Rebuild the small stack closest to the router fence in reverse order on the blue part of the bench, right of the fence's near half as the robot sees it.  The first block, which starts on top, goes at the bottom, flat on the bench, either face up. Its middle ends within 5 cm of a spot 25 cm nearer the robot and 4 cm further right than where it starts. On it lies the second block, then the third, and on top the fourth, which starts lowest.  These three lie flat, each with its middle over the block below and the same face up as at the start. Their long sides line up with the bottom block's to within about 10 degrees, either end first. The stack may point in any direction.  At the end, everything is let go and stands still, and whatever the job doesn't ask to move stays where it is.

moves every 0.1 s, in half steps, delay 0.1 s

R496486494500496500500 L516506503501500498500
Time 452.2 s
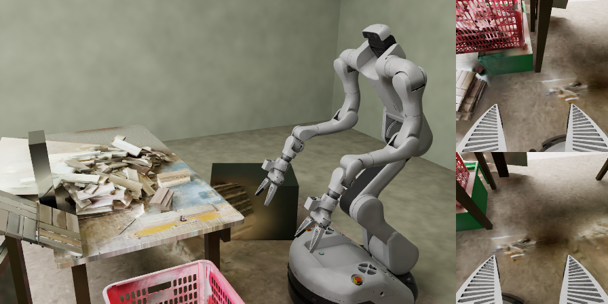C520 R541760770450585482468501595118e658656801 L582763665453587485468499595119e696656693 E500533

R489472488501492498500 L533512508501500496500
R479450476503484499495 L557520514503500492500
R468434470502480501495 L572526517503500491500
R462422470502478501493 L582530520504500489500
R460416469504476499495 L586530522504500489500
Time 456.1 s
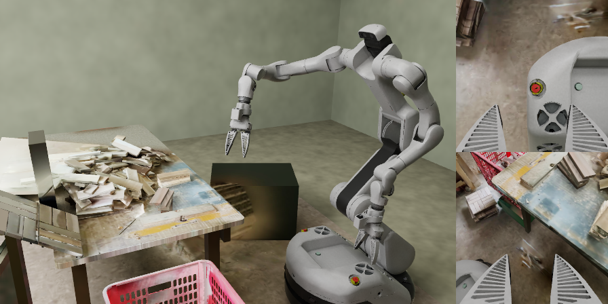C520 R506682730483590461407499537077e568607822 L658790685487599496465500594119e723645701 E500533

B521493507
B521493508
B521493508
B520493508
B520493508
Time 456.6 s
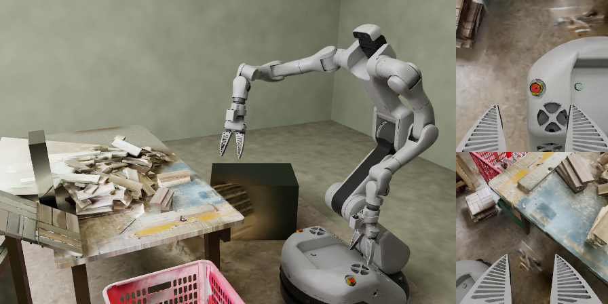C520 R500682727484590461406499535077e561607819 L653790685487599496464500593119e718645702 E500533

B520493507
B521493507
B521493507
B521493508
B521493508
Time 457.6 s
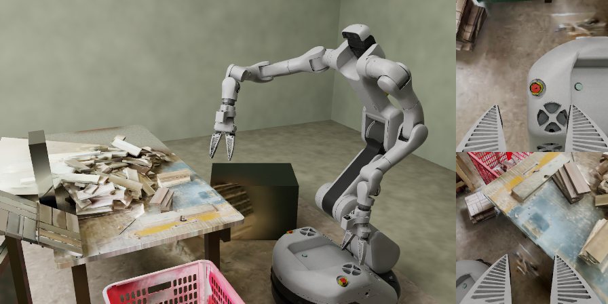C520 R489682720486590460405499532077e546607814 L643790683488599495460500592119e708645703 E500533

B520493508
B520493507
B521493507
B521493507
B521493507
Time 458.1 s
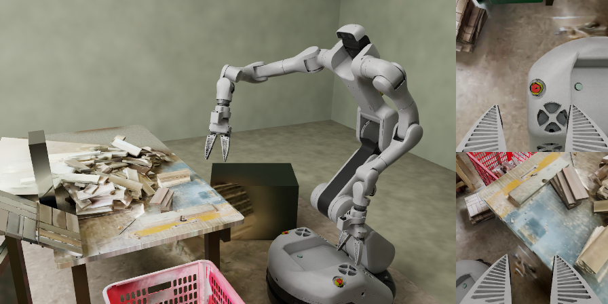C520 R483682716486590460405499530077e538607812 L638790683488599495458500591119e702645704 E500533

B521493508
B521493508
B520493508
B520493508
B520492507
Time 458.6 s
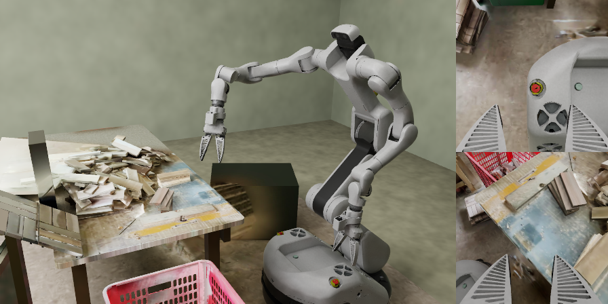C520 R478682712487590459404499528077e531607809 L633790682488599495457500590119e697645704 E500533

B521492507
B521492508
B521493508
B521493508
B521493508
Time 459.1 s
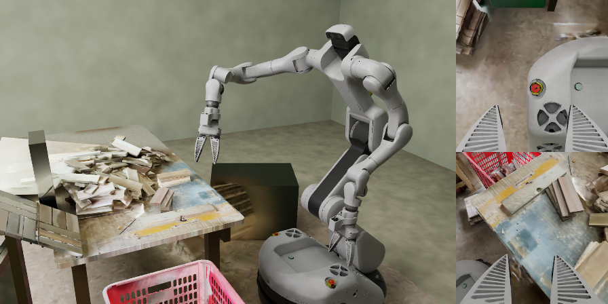C520 R472682708488590459403499526077e523607806 L628790681488599494455500589119e692645704 E500533

B520493507
B520493507
B520493507
B521493507
B521493508
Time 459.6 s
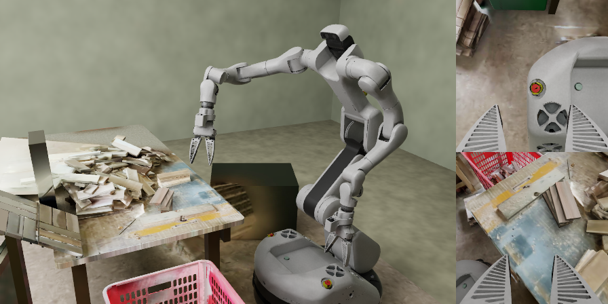C520 R467682704489590459403499524077e516607803 L623790679488599494453500588119e686645704 E500533

B521492508
B521492508
B520492507
B520493507
B520493508
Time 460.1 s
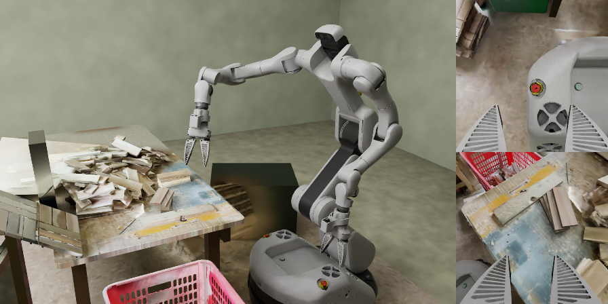C520 R462682700490590459403499523077e509607799 L618790678488599494451500587119e681645705 E500533

B521493508
B521493508
B521493507
B521492507
B521492507
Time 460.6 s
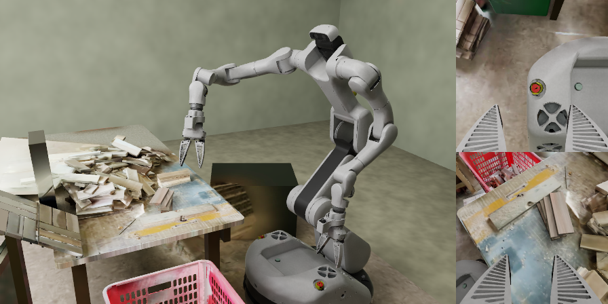C520 R457682696490590459402499521077e502607796 L614790677488599494450500586119e676645704 E500533

B520492508
B520493508
B520493508
B520493508
B521493507
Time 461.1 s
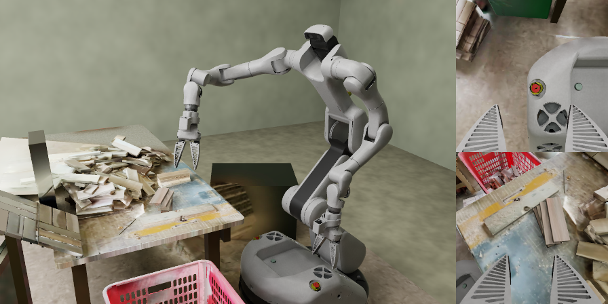C520 R451682691491590458402499519077e495607793 L609790676488599493448500585119e670645704 E500533

B521492507
B521492508
B521492508
B520493508
B520493508
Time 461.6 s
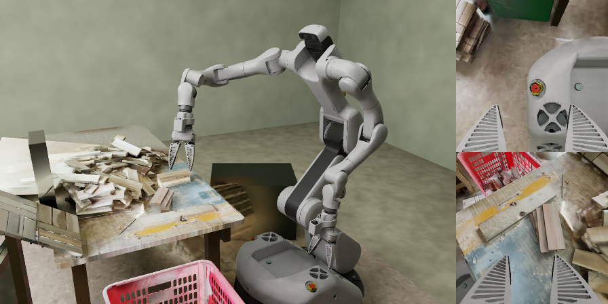C520 R446682687492590458401499517077e488607789 L604790674488599493446499584119e665645704 E500533

B520493507
B520493507
B521492507
B521492508
B521492508
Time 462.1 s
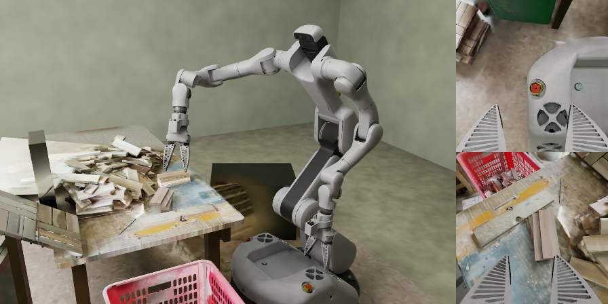C520 R441682682493590458401499515077e481607785 L599790673489599493445499583119e660645704 E500533

B521493507
B520493507
B520493507
B520493508
B520492508
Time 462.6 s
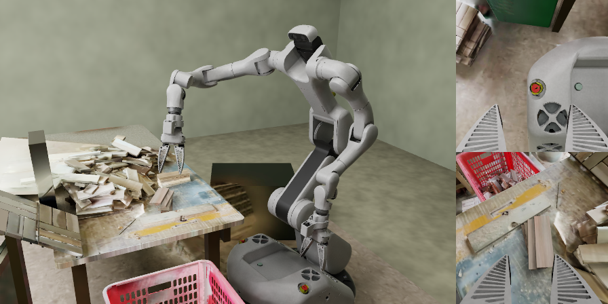C520 R437682678494590458401499513077e474607781 L594790671489599493443499582119e654645703 E500533

B520492508
B520492508
B521493507
B521493507
B516494505
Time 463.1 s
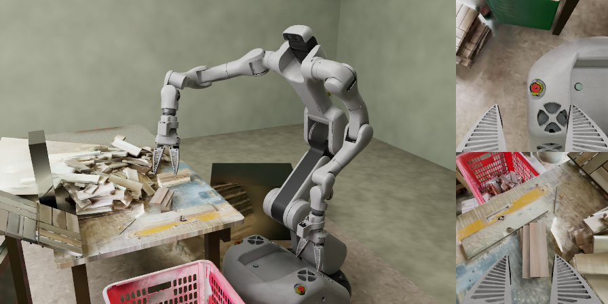C520 R432682673494590458401499511077e468607777 L590790669489599493442499581119e649645703 E500533

B511496503
B506497502
hold
hold
hold
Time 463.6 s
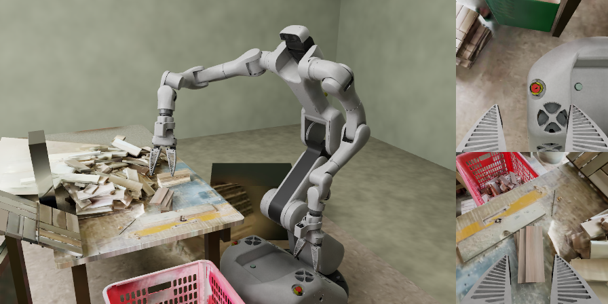C520 R429682671495590458401499510077e464608775 L587790668489599493441499581119e646645702 E500533

hold
R497516490500498500495
R493534482500498500495
R490546473498500499495
R491554468
R497554473e504506478
R501548478e503502482
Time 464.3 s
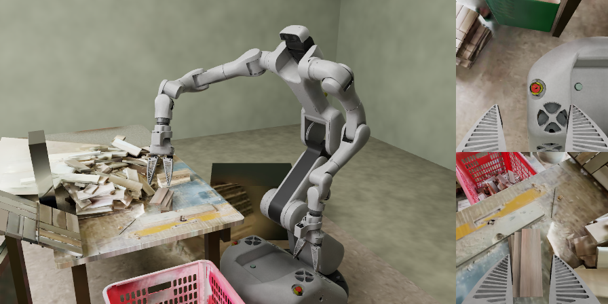C520 R427692666495591458400499510071e465610771 L587790668489599493441499581119e646645702 E500533

R490526480
R492524487
R498524496
R504524501
R506520502500498500495
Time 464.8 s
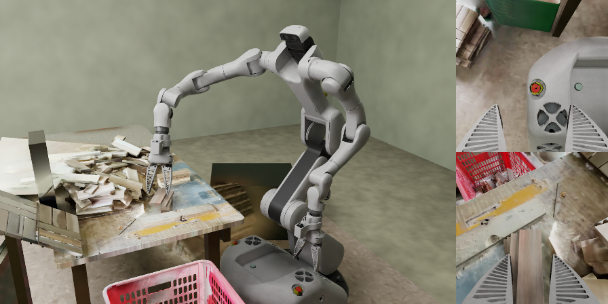C520 R426699662495590457400499510071e466611768 L587790668489599493441499581119e646645702 E500533

R503516502500498500495
R503512502501500498492
R502510504501500498492
R503508502500500500492
R502504501500500500492
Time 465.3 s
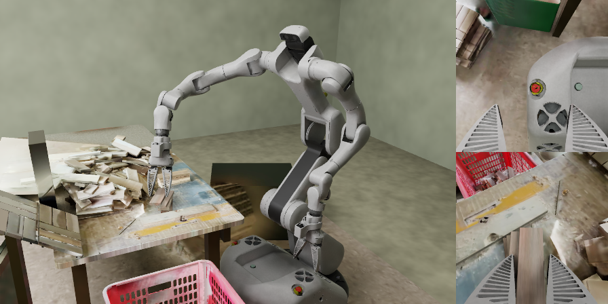C520 R426701663495590457400499509058e467612768 L587790668489599493441499581119e646645702 E500533

R502504501500500500492
R502502501500500500492
R502502501500500500492
R500502503500500500492
R500502503500500500492
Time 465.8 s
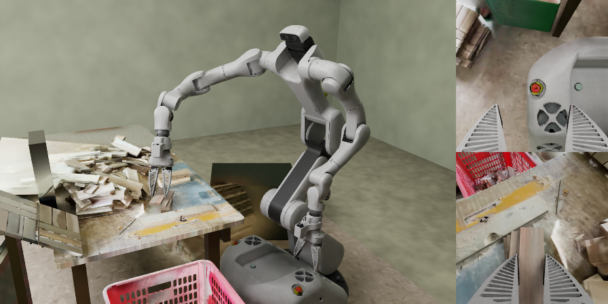C520 R426702663495590457400499509045e467612768 L587790668489599493441499581119e646645702 E500533

R500502503500500500495
R500484500500500500495
R500468500500500500506
R511460508500498500500
R523462517500496500500
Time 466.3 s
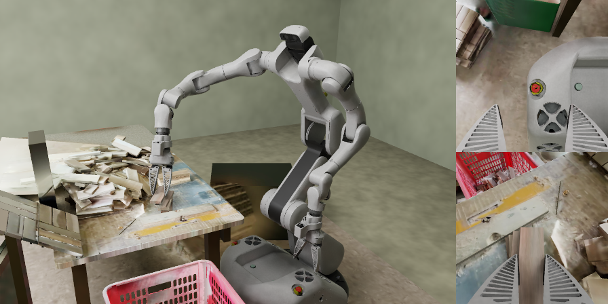C520 R427699663496590457400499508045e466611770 L587790668489599493441499581119e646645702 E500533

R539480529500482500500
R548494536500468500500
R555500540499466502500
R556496542499468502500
R550500537500474500500
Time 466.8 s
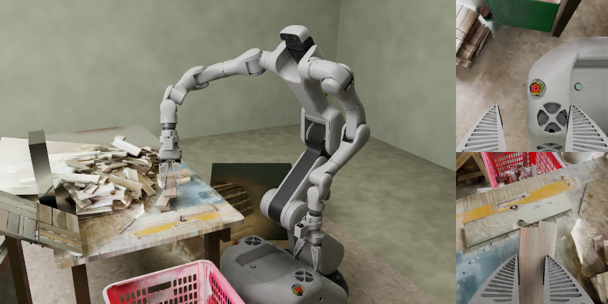C520 R440697672505591458401500487045e464608780 L587790668489599493441499581119e646645702 E500533

R535498526499480502500
R516496512499490502500
R505494504
R498494499
R498496499
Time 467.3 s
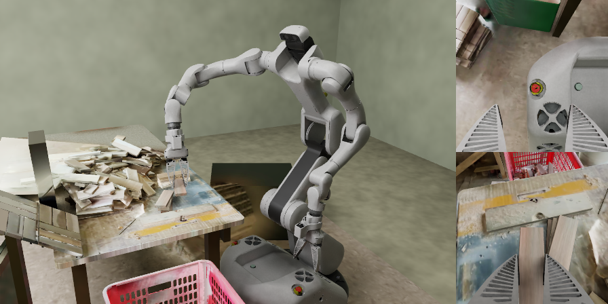C520 R447698677510591459403500476045e464607787 L587790668489599493441499581119e646645702 E500533

R498496499
R498496499
hold
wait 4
R519504511
R538508523
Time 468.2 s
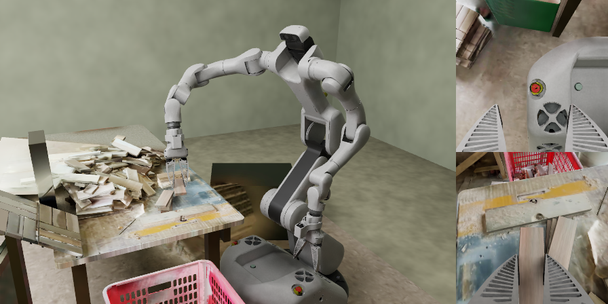C520 R447697677509590458403499476045e465606788 L587790668489599493441499581119e646645702 E500533

R559518541
R571522552
R579526558
R579526558
R571526552
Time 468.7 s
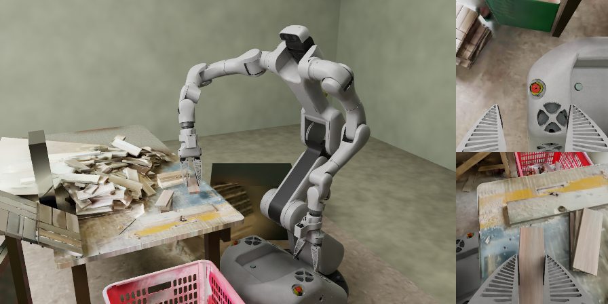C520 R462700686509590458403498476045e468608799 L587790668489599493441499581119e646645702 E500533

R563526546
R547526534
R533526527
R518528513
R510530507e512522504
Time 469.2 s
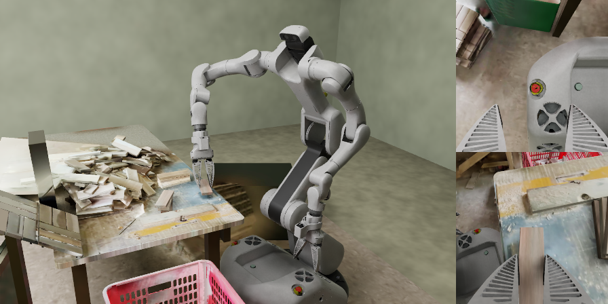C520 R474706694509590458403499476045e472609807 L587790668489599493441499581119e646645702 E500533

R502524501e510520500
R511526506
R506518505
R506512502
R504508501
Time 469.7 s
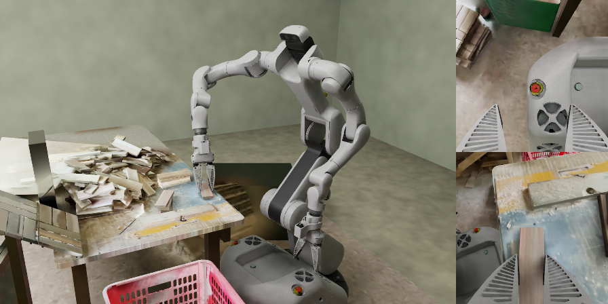C520 R474710695509590458403499476045e473612807 L587790668489599493441499581119e646645702 E500533

R503504502
R503504502
R503504502
R503504502
R503502502
hold
R502500501500500500523
R500498500500500500523
R500488500500500500515
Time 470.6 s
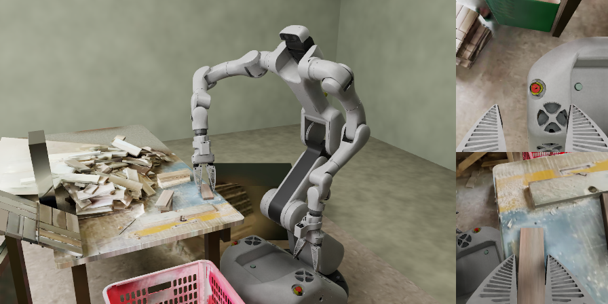C520 R474711695510590458403499476058e473612807 L587790668489599493441499581119e646645702 E500533

R500480500
R492458497
R488440493
R455444474499508502500
R425456457499516502500
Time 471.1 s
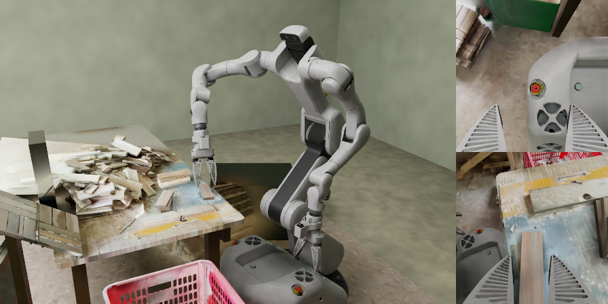C520 R473703694510590458403500477066e472610806 L587790668489599493441499581119e646645702 E500533

R406468443499522502500
R398474437499522502500
R397474434500522500500
R400472433500524500500
R409472438500522500500
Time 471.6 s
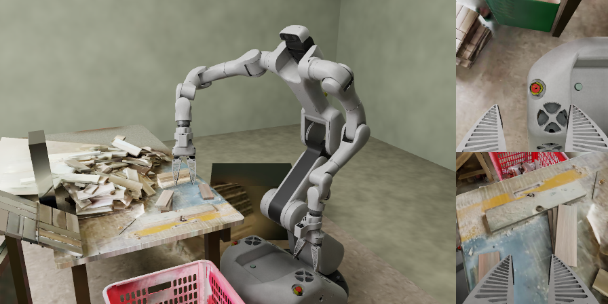C520 R449697681501591458400500496066e467610792 L587790668489599493441499581119e646645702 E500533

R416476443499518502500
R437478454497514500500
R455482467499510502500
R477488483
R492490491
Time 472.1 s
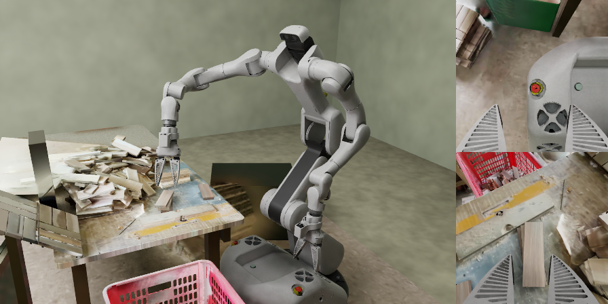C520 R433693670496591458400500509066e465610778 L587790668489599493441499581119e646645702 E500533

R494492498
R494492498
R494492498
R494492498
R497496498
hold
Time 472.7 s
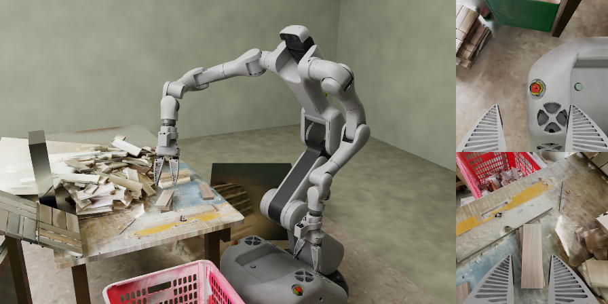C520 R433692670495590458400499509066e465610777 L587790668489599493441499581119e646645702 E500533

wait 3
R498514489
R497528478
R500538473
R504538471
R507538480
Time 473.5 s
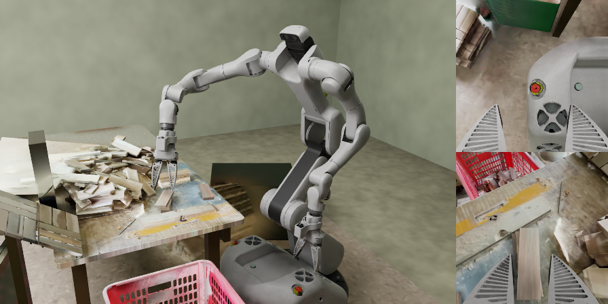C520 R431697665494590457401498510066e466611773 L587790668489599493441499581119e646645702 E500533

R508536489
R507532498e501500496
R507526500e500498500
R496508495
R497508498
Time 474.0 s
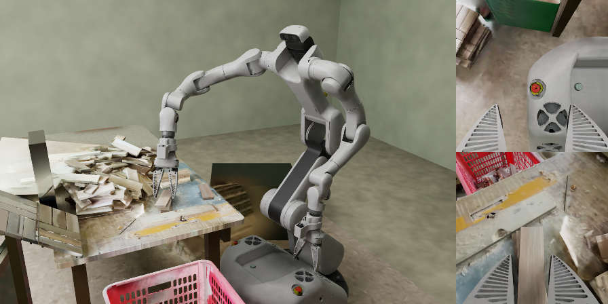C520 R432704664495590458400499509066e466612771 L587790668489599493441499581119e646645702 E500533

R503508500498500499495
R503508500501500498495
R503508502501498498492
R506506502501498498492
R502502501500500500492
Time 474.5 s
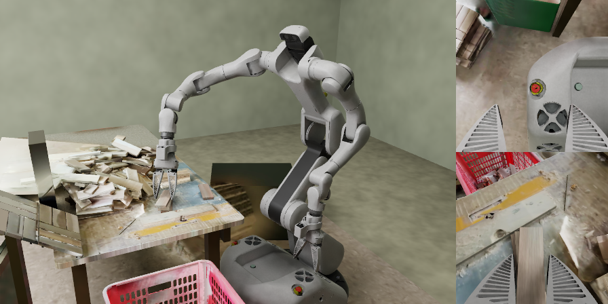C520 R431705663496590458400500509057e467613770 L587790668489599493441499581119e646645702 E500533

R502502501500500500492
R503502502500500500492
R503502502500500500492
R502504501500500500492
R502502501500500500492
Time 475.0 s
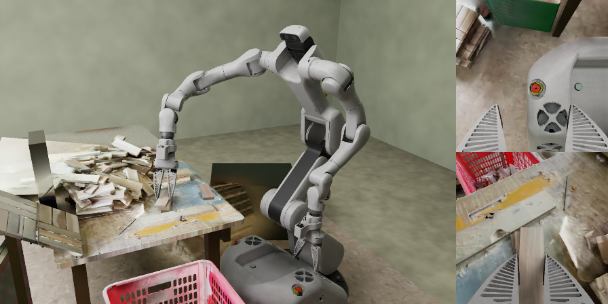C520 R431705663495590458400499509044e467612770 L587790668489599493441499581119e646645702 E500533

R502502501500500500495
R502486501500500500495
R502470501500500500506
R507460508
R515458514499498502500
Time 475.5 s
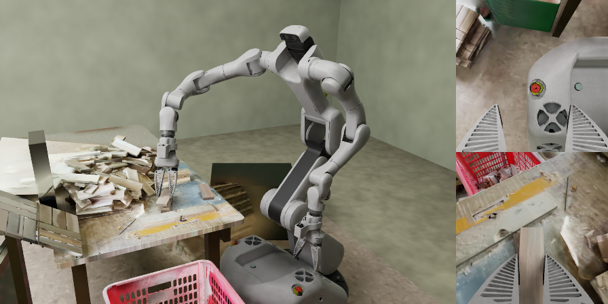C520 R433702664496591458400500509044e466612772 L587790668489599493441499581119e646645702 E500533

R525474523500482500500
R531488528500470500500
R535486531499466502500
R541484533498466503500
R536488529498472503500
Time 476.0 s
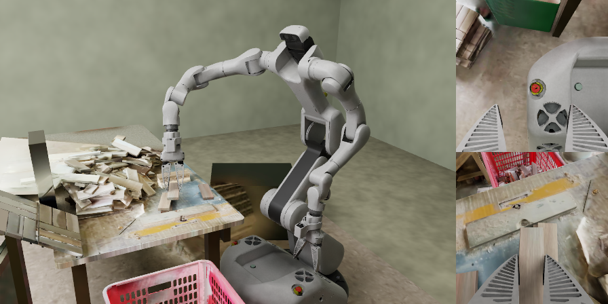C520 R442699671505591458401501488044e464607780 L587790668489599493441499581119e646645702 E500533

R529490524499478502500
R514492511499488502500
R500492500
R497494498
R494494498
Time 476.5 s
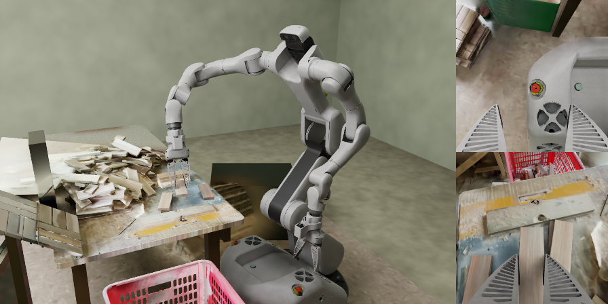C520 R448698676510590459403500476044e464605786 L587790668489599493441499581119e646645702 E500533

R495494496
hold
hold
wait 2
R518502513
R535504526
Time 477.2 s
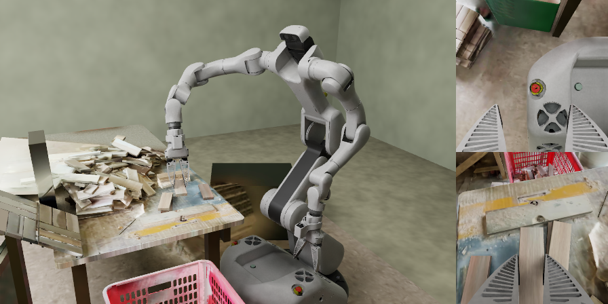C520 R448697675509590458403499476044e464605787 L587790668489599493441499581119e646645702 E500533

R557510544
R568514556
R575516563
R575516563
R566516556
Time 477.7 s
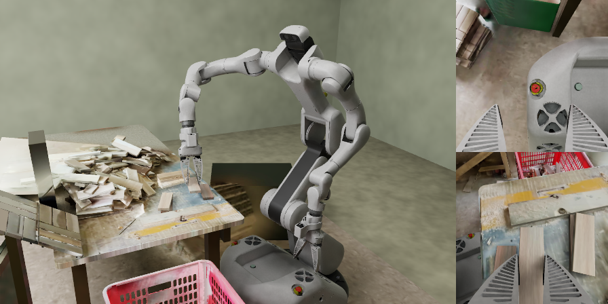C520 R463698686509590458403498475044e467605798 L587790668489599493441499581119e646645702 E500533

R558516550
R543520537
R531524528e518516523
R518526516e513518512
R510534513
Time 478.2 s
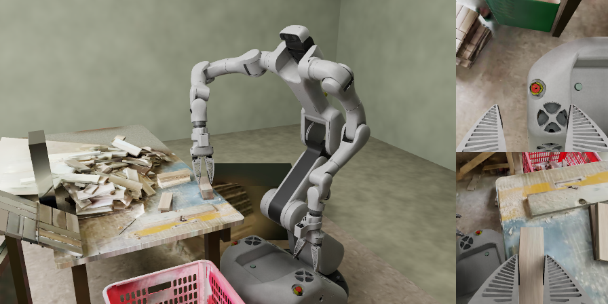C520 R474702694509590458403499475044e471606807 L587790668489599493441499581119e646645702 E500533

R504526505
R502520501
R502516501
R502512501
R502506501
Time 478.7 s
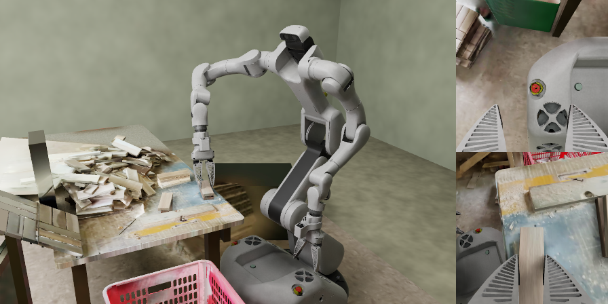C520 R474706695510590458403499476044e472608808 L587790668489599493441499581119e646645702 E500533

R502504501
R502504501
R502504501
R502504501
hold
R500500500500500500524
R500498500500500500524
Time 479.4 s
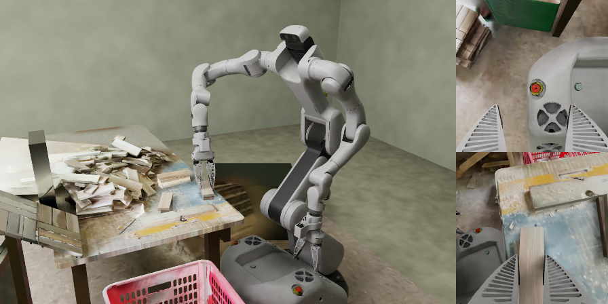C520 R474707695510590458403499476048e472609808 L587790668489599493441499581119e646645702 E500533

R500490500500500500515
R500480500
R496458499
R488442496
R455452477500504500500
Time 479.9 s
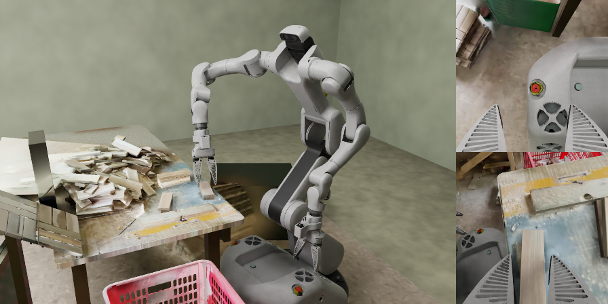C520 R475702695510590458403500476066e471607807 L587790668489599493441499581119e646645702 E500533

R428466459500510500500
R407478444499514502500
R404486439500514500500
R399488435500514500500
R397488434499514502500
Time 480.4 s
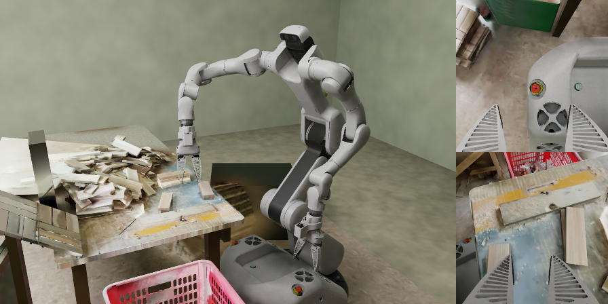C520 R455697684506591458401500486066e467607796 L587790668489599493441499581119e646645702 E500533

R407490441499514502500
R417490444500512500500
R441490456500508500500
R459488465497506500500e500502460
R480492483
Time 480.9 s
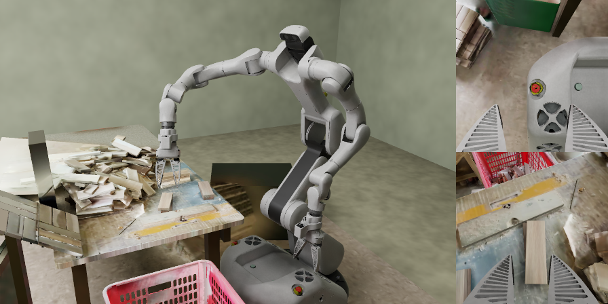C520 R434696672501591458400499496066e464607780 L587790668489599493441499581119e646645702 E500533

R498498496
hold
hold
hold
R502514487
R502528477
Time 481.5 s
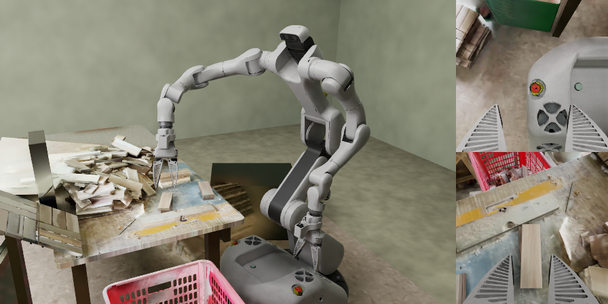C520 R432696670500590457400499497066e464608778 L587790668489599493441499581119e646645702 E500533

R506538472
R506540472503498500500
R503536480
R505528484
R502524494
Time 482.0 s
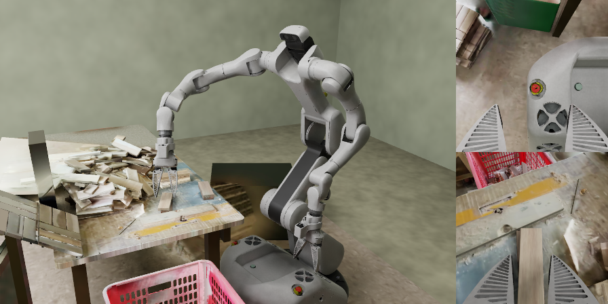C520 R433704664501591458400499497066e466611771 L587790668489599493441499581119e646645702 E500533

R503522500
R502516501
R503512500
R502508501500500500495
R502506501500500500495
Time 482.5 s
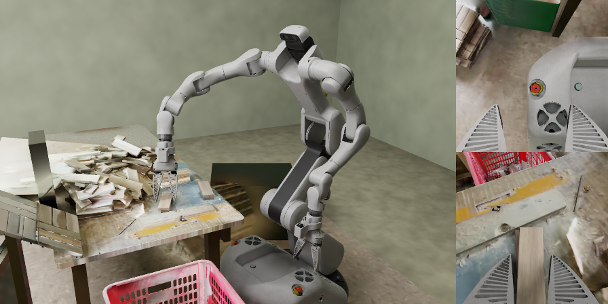C520 R433708664501591458400499497065e467613770 L587790668489599493441499581119e646645702 E500533

R502504501500500500492
R499502502500500500492
R499500502499500502492
R499500502499500502492
R500500500500500500492
